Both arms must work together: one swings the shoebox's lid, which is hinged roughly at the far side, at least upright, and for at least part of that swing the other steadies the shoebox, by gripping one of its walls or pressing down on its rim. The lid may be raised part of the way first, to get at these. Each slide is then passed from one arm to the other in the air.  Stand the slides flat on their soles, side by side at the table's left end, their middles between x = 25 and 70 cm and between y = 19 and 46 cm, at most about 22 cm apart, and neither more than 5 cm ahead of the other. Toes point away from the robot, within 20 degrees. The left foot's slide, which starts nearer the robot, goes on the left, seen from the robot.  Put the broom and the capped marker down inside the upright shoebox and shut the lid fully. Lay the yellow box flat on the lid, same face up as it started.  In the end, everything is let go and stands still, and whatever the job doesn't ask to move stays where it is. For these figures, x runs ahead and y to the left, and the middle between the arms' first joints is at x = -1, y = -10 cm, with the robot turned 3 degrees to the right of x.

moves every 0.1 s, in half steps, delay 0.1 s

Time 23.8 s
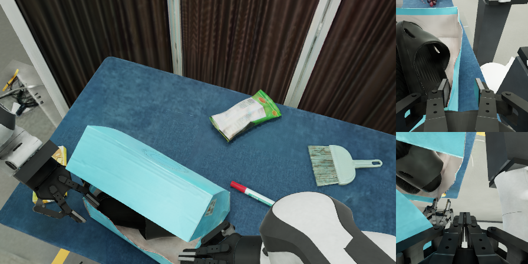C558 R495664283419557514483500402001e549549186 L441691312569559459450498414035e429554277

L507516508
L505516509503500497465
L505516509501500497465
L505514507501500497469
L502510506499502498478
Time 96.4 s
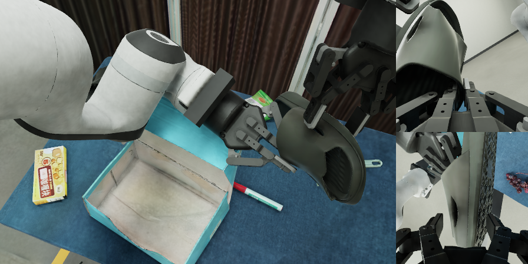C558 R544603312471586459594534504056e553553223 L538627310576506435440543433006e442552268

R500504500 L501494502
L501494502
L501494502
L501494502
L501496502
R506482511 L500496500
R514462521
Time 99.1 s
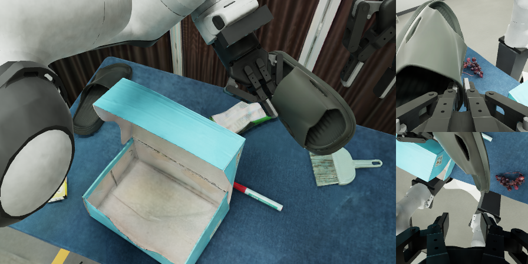C558 R557597325470588463595527485042e561561238 L535636345554553435420508440006e451561285

R547546536507530489500 L480532586478488521494
R549550536507532489500 L479528584476486521494
R553564534506534487500 L474532588473484520494
R554572534506536487500 L474532588472480516494
R552570528506534487500 L478528582473480514494
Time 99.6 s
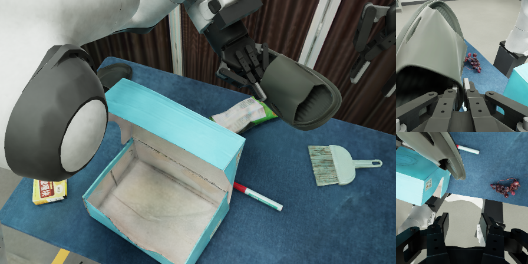C558 R564605332470590469593521470042e563563239 L531641356555550433426493434006e453568296

R551574524506536487500 L479526578472478512494
R552576522507536485500 L479526573472478510494
R554576519507536485500 L478524569472478510494
R553578517507536485500 L477524566472476510494
R555580517505536485500 L474524564471474508494
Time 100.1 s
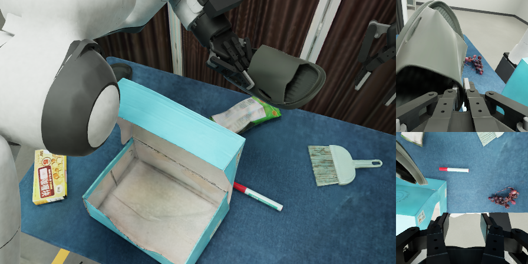C558 R572620340471593477585514449042e565563239 L526647369561543434438474426006e452577306

R556582514505536485500 L473524563473474507494
R556586514507536485500 L471524557473474507494
R556588514507536485500 L471524555473474507494
R556588514507536485500 L469524551473474507494
R543562506507526489500 L478516540480480505494
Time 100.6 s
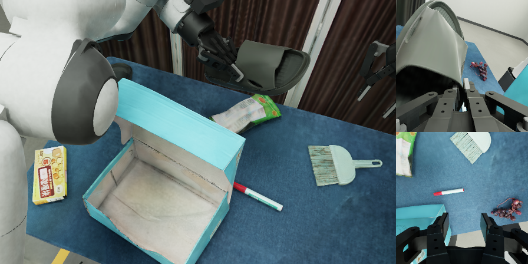C558 R580636345475596484573508432042e566564240 L521651378570536439453460422006e450583311

R543562506507526489500 L477516538482480504494
R545564507506528487500 L477518538480478505494
R553574511507532485500 L472520542479474505494
R544560505506524487500 L476520534483478506494
R544566505506524487500 L473524533483476506494
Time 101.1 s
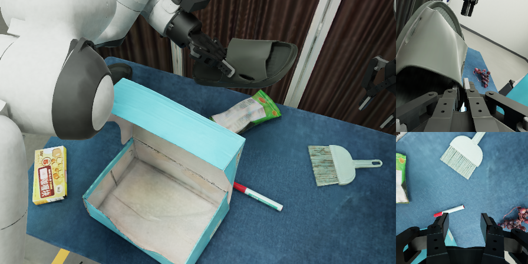C558 R586647348478597488563505422042e567565242 L517654383576532443462451422006e448585313

R545570507506528487500 L473526531483472506494
R551578512507532485500 L472530533481468507494
R543562506506524487500 L476526528485474505494
R544564505506526487500 L473528525484472508494
R547566507505528485500 L471528525484470508494
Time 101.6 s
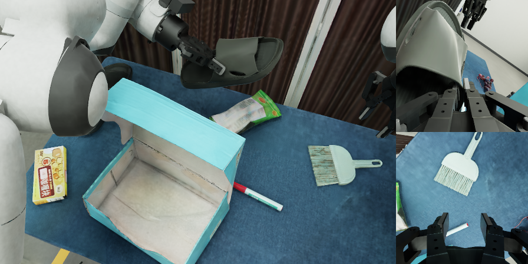C558 R591660351482598492550502413042e569568245 L512657387582529450474442423006e445586314

R552576509507532485500 L467530527482466509494
R544560505506524487500 L473522520486472507494
R546564505506526487500 L470520517484470508494
R549566508505528485500 L467520516484468508494
R555574510507532483500 L463520515482466510494
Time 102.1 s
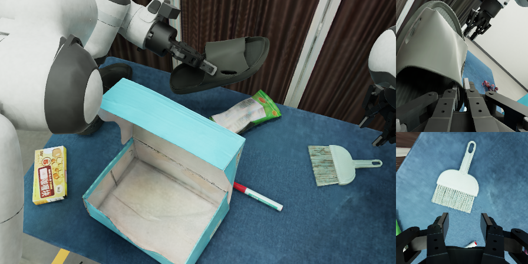C558 R596673354487599494535499406042e571572249 L507663391587528460487434426006e443585314

R544556505506524487500 L469514509486472509494
R544560505506526487500 L465516508486470509494
R549562508507528485500 L463518509484466510494
R554564508507530485500 L460520508482464510494
R552562509507528485500 L449526505479458514494
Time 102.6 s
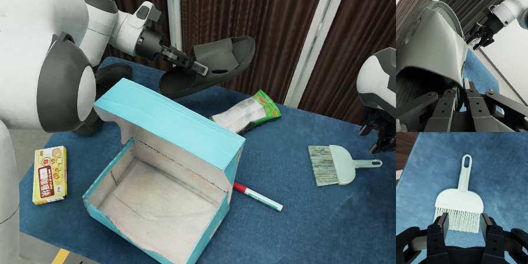C558 R601687357494600496519498402042e572578254 L502667394591529471501427431006e442583313

R549558508506526487500 L438532505478452516494
R543534506507518489500 L430536501476448517494
R536512506507510491500 L426538494475448519494
R531494504508506493500 L423538487475446519494
R529486503506504494500 L423538481476446521494
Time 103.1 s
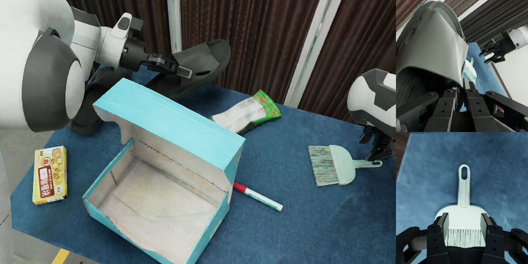C558 R604697358498600497508497400042e572582258 L491674397593535492525420445006e440578309

R530484500506504494500 L424538476478446523494
R529486498507502495500 L424538472478448523494
R524488496505502496500 L424538470479448524494
R514490493 L424540470477448525494
R503492490 L427546469478450523494
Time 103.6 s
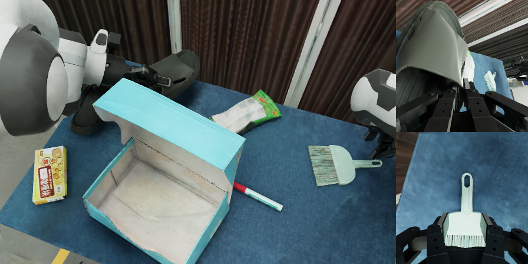C558 R608696359500600499506499400042e572582258 L477683397587547515549419467006e439571303

R497494491 L434546468480454520494
R493496492 L451534471484466516494
R495500491 L465536472488476513494
R495500493 L476534475491482510494
R497502497 L480534480494486508494
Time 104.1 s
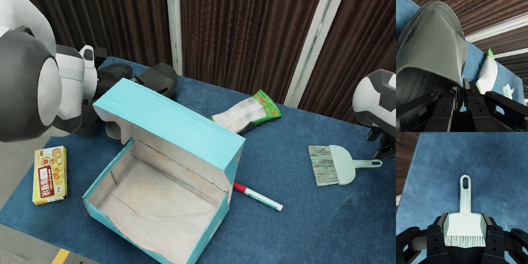C558 R608695358501600500506500400042e572581257 L467692394577556529561422488006e439568299

L483530481494488508494
L486530484496492508494
L489530487498496507494
L492532488498496507494
L492534488500498506494
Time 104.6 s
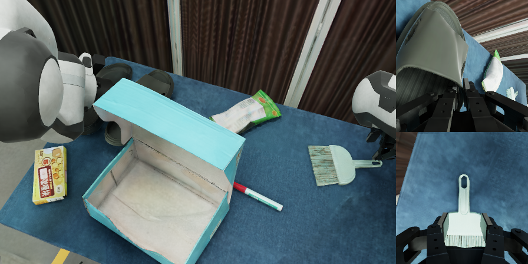C558 R608695358501600500506500400042e572581256 L466695392576558530562422492006e440568300

L493536487500498506494
L493538487500498506494
L494532489500498506494
L495524491502500506494
L495518493502500506494
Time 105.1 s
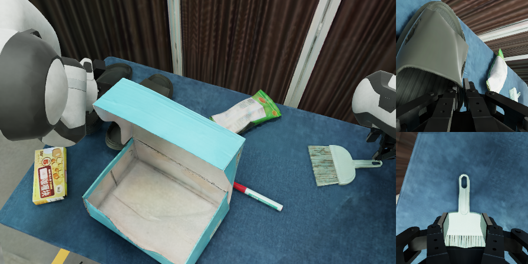C558 R608695358501600500506500400042e572581256 L465698391576558531562422493006e440570301

L495514493502500506494
L495514493502500506494
L495514493
L495514493
L496510495
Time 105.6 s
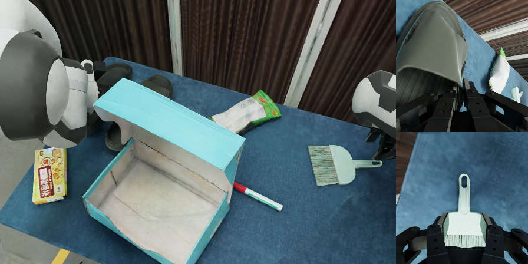C558 R608695358500600500506500400042e572581256 L465700391575559531564423492006e440570301

L497506497
hold
hold
L496498501
hold
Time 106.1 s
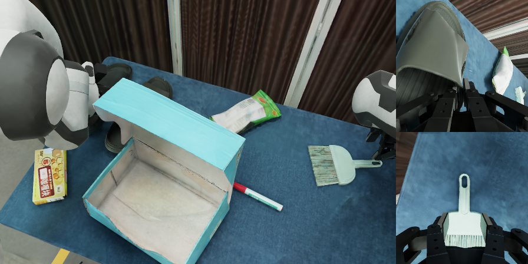C558 R608695358500600500506500400042e572581257 L465700390574560531565424492006e440570301

hold
hold
L503498501
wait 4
L503506501
L504514499
L506522498
L506530498
L504528499
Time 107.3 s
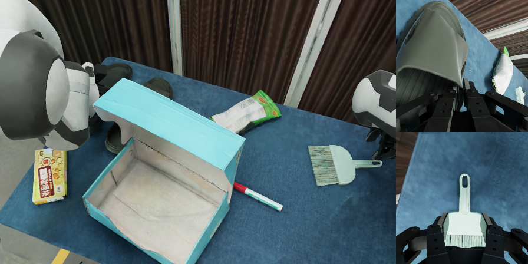C558 R608695358500600500506500400042e572581257 L465701390574559531564424492006e440570302

L501520502
L499514503
L499512504
L499512504498500501519
L499512504498500501519
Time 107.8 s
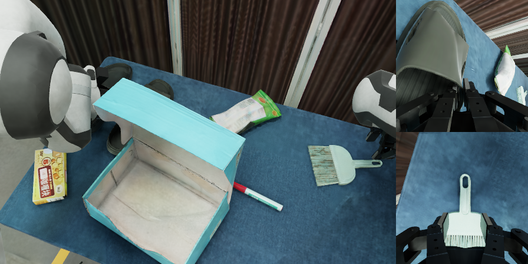C558 R608695358500600500506500400042e572581257 L466703389574559531564424492008e440571303

L499512504498500501518
L499510504500498500509
L499506504
hold
hold
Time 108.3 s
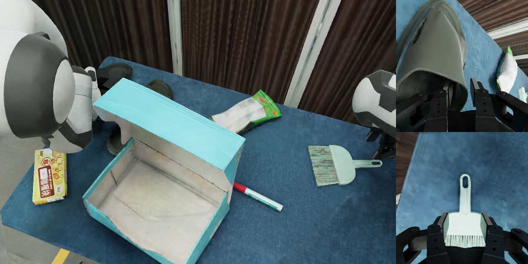C558 R608695358500600500506500400042e572581257 L466705390574560531564424493025e441572303

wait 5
L490490489
L481482481
L472476474
L466468463
L463458456
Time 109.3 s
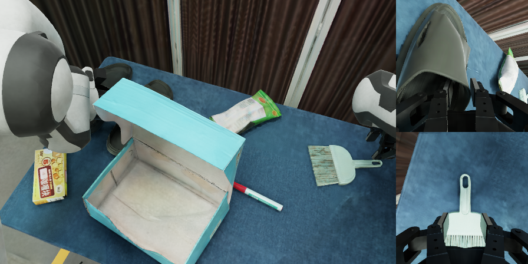C558 R608695358500600500506500400042e572581257 L463704390573559533565424493025e440572303

L462448448
L464442445
L465440444497506497500
L479450452497506497500
L492462460496504495500
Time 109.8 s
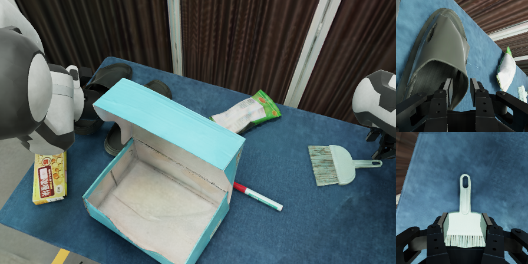C558 R608695358500600500506500400042e572581257 L455698386572561534566426492025e437567298

L503474467494504496500
L508482469494504494500
L507484472494504496500
L508484474494504496500
L505484479494502496500
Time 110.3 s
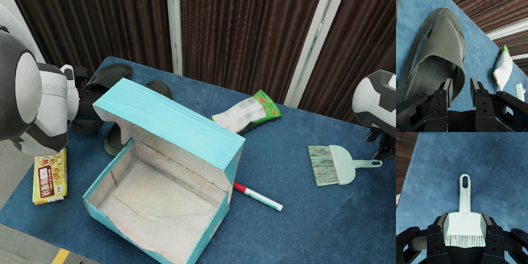C558 R608695358500600500506500400042e572581257 L455697384573560533566425492025e436565296

L504486486
L501490491
L501496497
hold
L501504502
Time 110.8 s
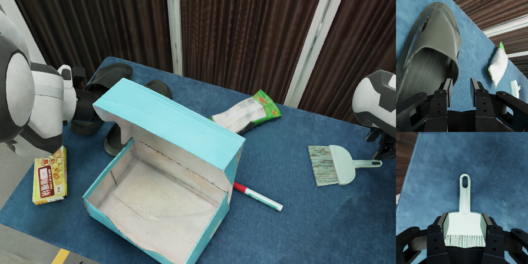C558 R608695358500600500506500400042e572581257 L455694382574559531564424493025e435563294

L501504502
L499504503
L499504503
L499504503
L499504503
L499504503
L499504503
R500522500 L499504503
R498544501 L499504503
R498568501 L499504503
R499584503500498500500 L499504503
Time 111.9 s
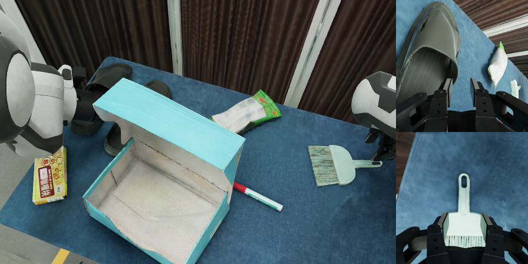C558 R608698358500600499506499400042e572582257 L456694381574559531564424493025e435563294

R503586508 L499504503
R504580511 L499504503
R507564514505498496500 L499504503
R508548516507500495500 L499502504
R510538518507500495500 L499500504
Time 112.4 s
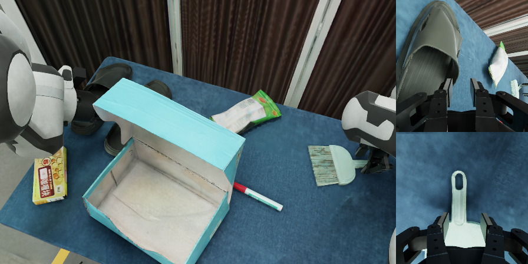C558 R607711356498600497507497400042e574588261 L456695381574560531564424493025e435564294

R510534516505500496500 L499500504
R510526516505500496500 L499500504
R510518516505500496500
R510512516505500496500
R509508514505500496500
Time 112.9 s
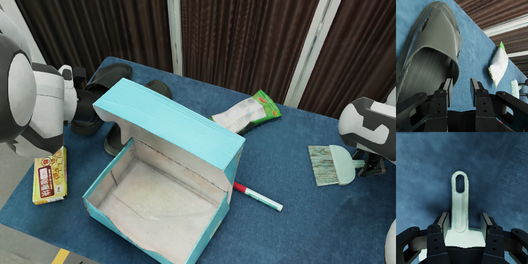C558 R607716357498600497507498400042e575591262 L456695382574560531564424493025e435564294

R509506514505500496500
R508506512505500496500
R508506510505498496460
R506506506503498497460
R504506501501500497462
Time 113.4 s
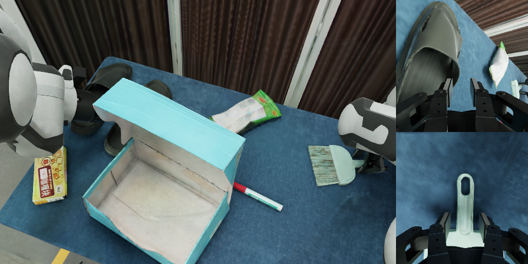C558 R607716358499600499507500400033e575592263 L456695382574560531564424493025e435564294

R503502497501500497472
R500500500500500500482
R500500500500500500492
hold
hold
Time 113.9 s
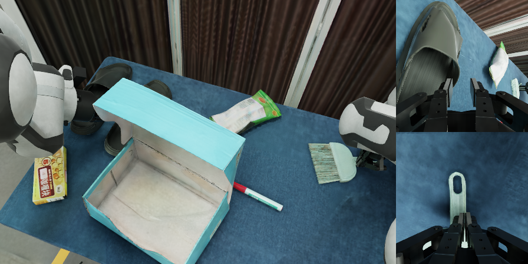C558 R608715358499600500507500400001e575591263 L456695382574560531564424493025e435564294

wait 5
R496494495500510500499
R492486490500522500499
R488478483500538500540
R483468476500550500540
R477458470500556500537
R473450465499560498532
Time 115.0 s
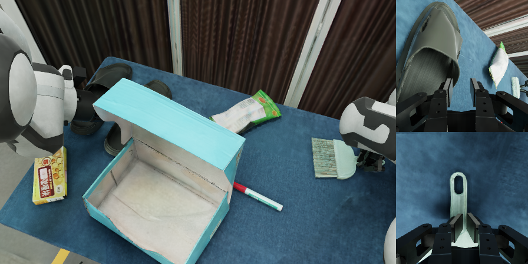C558 R608715357499600500488499401011e574590262 L456695382574560531564424493025e435564294

R470446462499560498531
R469446460499562498527
R470448458500562500512
R471450455500562500500
R473452454500562500500
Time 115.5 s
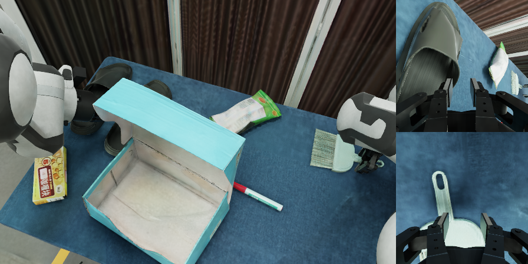C558 R605709355499600499457499410042e569584260 L456695382574560531564424493025e435564294

R473454454499564498500
R471454455499564498500
R469454456502562499500
R469454456502562499500
R469454456502562499500
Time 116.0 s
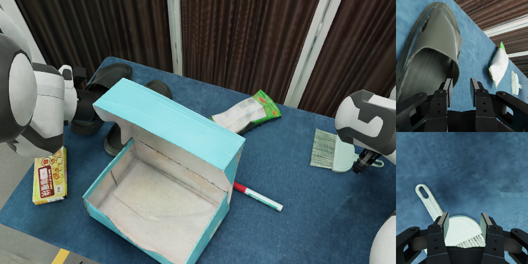C558 R602703350500600499428499431042e565578257 L456695382574560531564424493025e435564294

R471456455500560500500
R472458457500556500500
R473466461501544502500
R477472464501534502500
R480478469501524502500
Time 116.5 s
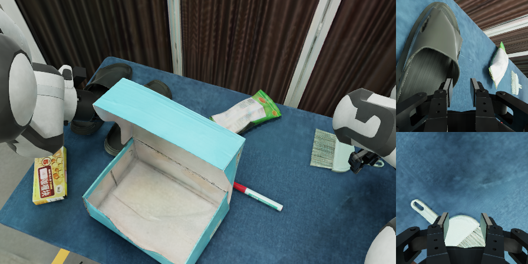C558 R600697347501600499410500456042e561573253 L456695382574560531564424493025e435564294

R484484474501516502500
R486486478501512502500
R484488480501510502500
R484488480501508502500
R486488484501506502500
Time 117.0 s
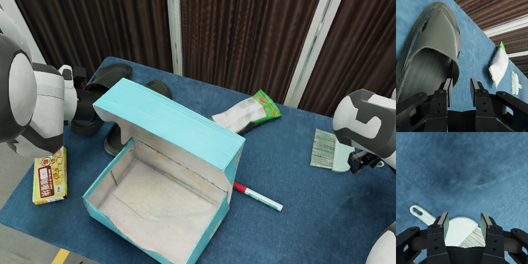C558 R599696345500600499408500462042e560572252 L456695382574560531564424493025e435564294

R490490489
R496494495
hold
R503502501
R503504503
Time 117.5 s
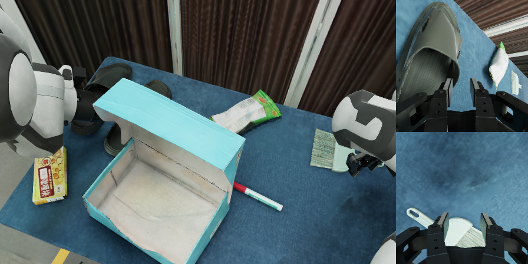C558 R597694343500600499407499464042e559570250 L456695382574560531564424493025e435564294

R501504504
R501504504
R501504504
R501504504
R501504504
R501504504
R501504504
R506504511500490500500
R510504518500480500500
R517502530500464500500
R525502540500454500500
R529502545500446500500
R532502544498444501500
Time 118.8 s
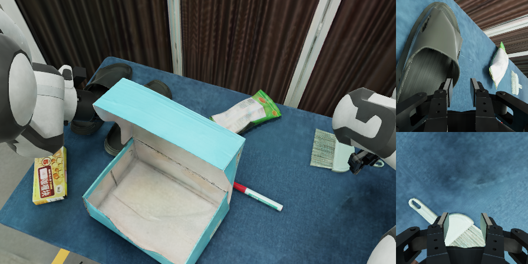C558 R598695346500600501413501450042e560571251 L456695382574560531564424493025e435564294

R534502543496442499500
R534502541496442499500
R534502541494440500500
R534502541494440502500
R526500531494456502500
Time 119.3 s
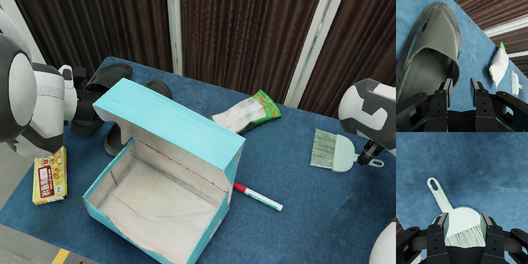C558 R603695354501600502438502421042e564576255 L456695382574560531564424493025e435564294

R525500529494460502500
R523498524494462500500
R521498524496464499500
R519496517496472501500
R518496515494474502500
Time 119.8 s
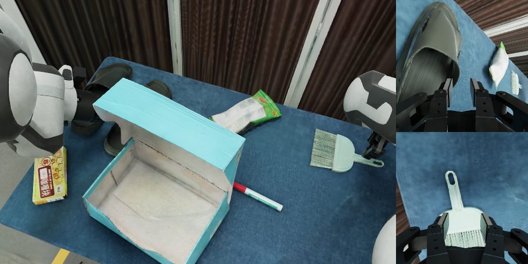C558 R606696359501600502456502410042e567580258 L456695382574560531564424493025e435564294

R520496514494474502500
R521496516494472502500
R517496513496478501500
R517496511496480499500
R515496507494482500500
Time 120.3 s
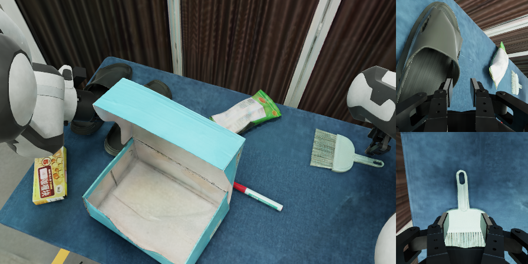C558 R608696362501600502467502406042e568583259 L456695382574560531564424493025e435564294

R513496506494486502500
R511496502494490502500
R511496500496492501500
R510494499496494501500
R510494499496494501500
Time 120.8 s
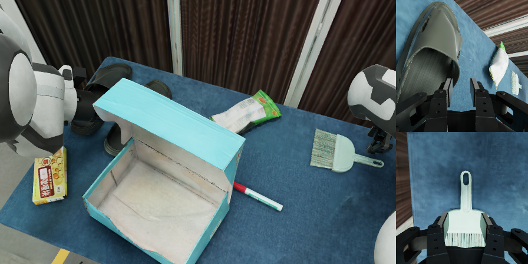C558 R608696362501600502471502404042e569584260 L456695382574560531564424493025e435564294

R510494499496496501500
R506496500
hold
hold
hold
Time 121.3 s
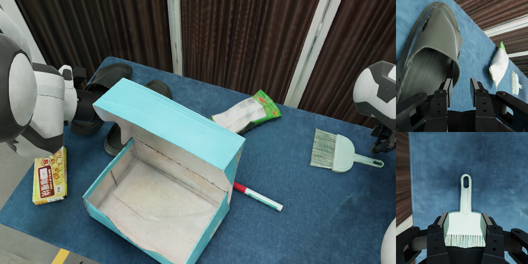C558 R610695362500600500473500404042e570585260 L456695382574560531564424493025e435564294

hold
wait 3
R501522497
R501544497
R501566497
R502582499
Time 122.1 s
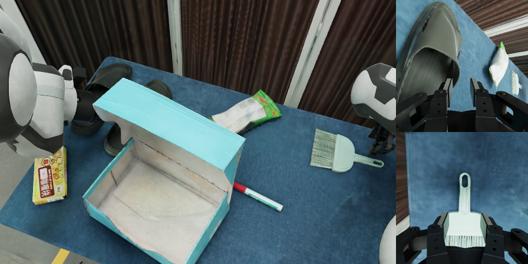C558 R609699361499600498473498404042e571587261 L456695382574560531564424493025e435564294

R504582505
R505576507
R505558509
R508544512505500496500
R508534512505500496500
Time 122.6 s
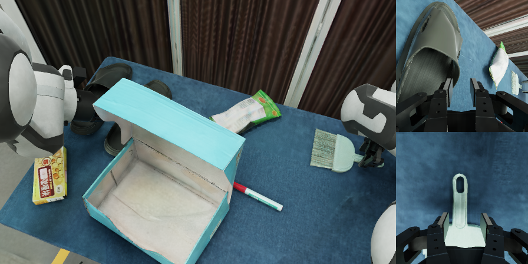C558 R608713360499600497473497404042e572592264 L456695382574560531564424493025e435564294

R507530513505500496500
R507520513506500498500
R507514513506500498500
R507506513506500498500
R506504511506500498500
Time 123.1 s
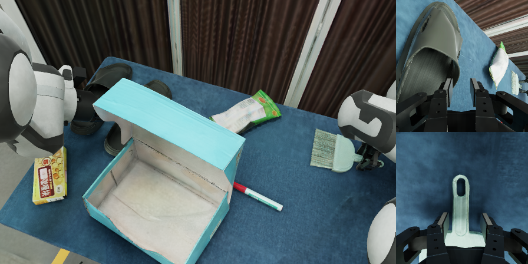C558 R609716361499600497473497404041e572595265 L456695382574560531564424493025e435564294

R505504509506500498500
R505504509
R505504507504500499460
R503504503502500499460
R502504499502500499463
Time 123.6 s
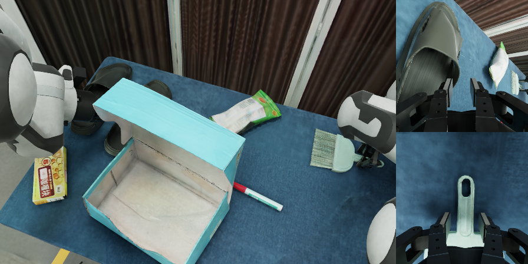C558 R609716362500600500473500404027e572595265 L456695382574560531564424493025e435564294

R501506497500500500472
R501506497500500500480
R501506497500500500480
R501508497500500500480
R501506497
R501506497
R501506497
R501506497
R501490497
R501472497
R499452498
R499432496
R499398496
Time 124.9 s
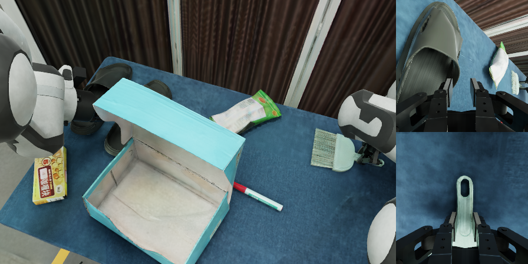C558 R610714363500600500473500404020e572593264 L456695382574560531564424493025e435564294

R497368492
R495348485
R491340480
R490360478
R489386476494500502490
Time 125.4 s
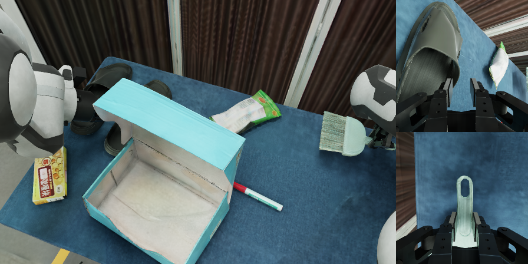C558 R611696365501600502473503404020e571587261 L456695382574560531564424493025e435564294

R489426474494500502490
R489458474494500502490
R489476474492500503490
R489482474492500503490
R489480476494500502490
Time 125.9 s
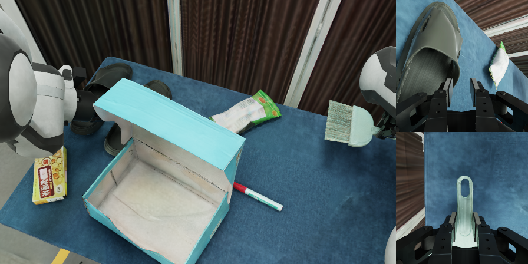C558 R611686365501600502473503404020e570582258 L456695382574560531564424493025e435564294

R490480478494500502490
R491478480
R492480484
R494486489
R496494495
